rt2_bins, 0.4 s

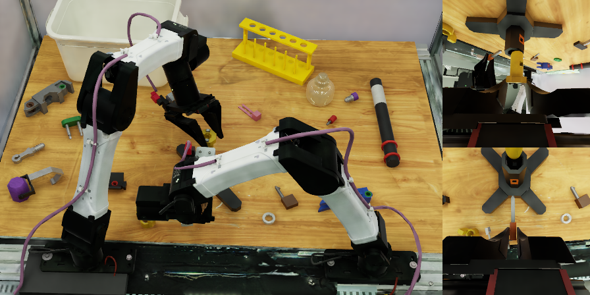R 113 71 58, 72 -7 -69, -8 -100 2, 14. L 247 51 148, -39 -31 -87, 69 -73 -5, 40. Camera -668 0 1199, 64 2 -77, 3 -100 0

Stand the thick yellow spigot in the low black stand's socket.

0 128 128 128 128 128 128 255 127 127 125 128 128 126 255
